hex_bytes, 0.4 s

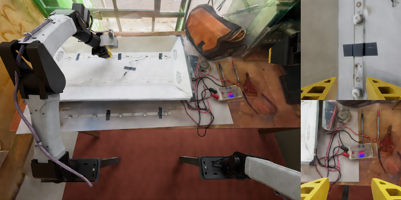R 336 251 224, -3 89 46, 100 1 3, 47. L -209 516 493, 45 86 24, 2 26 -97, 31. Camera 563, 0 92 39, 100 0 0

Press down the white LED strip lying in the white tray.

8008008008008008007CE801800801800800800A9B
